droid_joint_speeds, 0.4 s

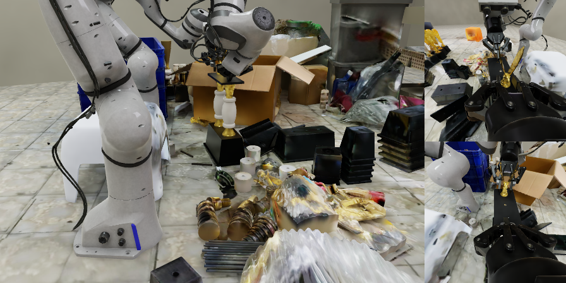R joints 11 -20 25 -142 75 124 71, 315 74 327, -13 79 -61, 99 15 -1, 0. L joints -6 -39 21 -160 -51 101 -60, 303 211 337, -1 -90 -43, -100 2 -1, 40. Camera 113 -1140 575, 11 92 -37, 99 -12 0

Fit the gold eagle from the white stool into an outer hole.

[0.00, 0.00, 0.00, 0.00, 0.00, 0.00, 0.00, 1.00, 0.00, 0.00, 0.00, 0.00, 0.00, 0.00, 0.00, 0.54]
